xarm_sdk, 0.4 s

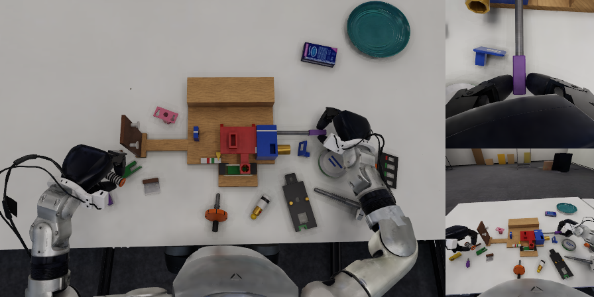R 374 -222 39, 7 50 -86, 100 2 9, 13, tips -19 70 118, -18 99 118, -53 46 56. L 234 262 123, -14 -21 -97, 88 -48 -2, 17, tips 6 71 122, 12 104 121, 51 52 62. Camera 147 23 832, 22 1 -98, 3 -100 0
right.set_servo_cartesian([374.3, -222.2, 39.1, 173.9, -29.8, 94.3])
right.set_gripper_position(119)
right.move_thumb(-18.8, 70.0, 117.6)
right.move_index(-18.3, 98.7, 117.5)
right.move_middle(-52.6, 46.4, 55.7)
left.set_servo_cartesian([234.0, 262.3, 122.8, -178.7, 14.2, 61.7])
left.set_gripper_position(158)
left.move_thumb(6.3, 71.5, 122.2)
left.move_index(11.9, 104.1, 120.8)
left.move_middle(50.8, 52.1, 61.7)

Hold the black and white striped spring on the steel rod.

right.set_servo_cartesian([374.1, -222.1, 39.0, 174.0, -29.8, 94.3])
right.set_gripper_position(0)
right.move_thumb(-18.8, 69.9, 117.5)
right.move_index(-18.5, 99.1, 117.6)
left.set_servo_cartesian([233.3, 239.9, 148.2, -178.9, 13.5, 59.5])
left.set_gripper_position(0)
left.move_thumb(6.3, 71.4, 122.2)
left.move_index(12.0, 104.3, 120.9)
